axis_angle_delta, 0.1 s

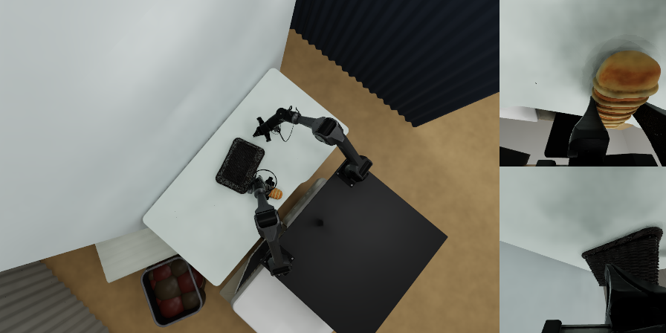R 513 -129 79, 29 63 -72, -90 44 3, 0. L 248 55 23, -31 -11 -94, 33 -94 0, 55. Camera 305 151 1414, 9 -9 -99, -75 -66 0

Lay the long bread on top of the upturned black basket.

right position: 0.0 0.0 0.0
left position: 0.7 -0.4 4.6; rotation: 0.00 0.01 1.00 5.9; gripper: 1.4
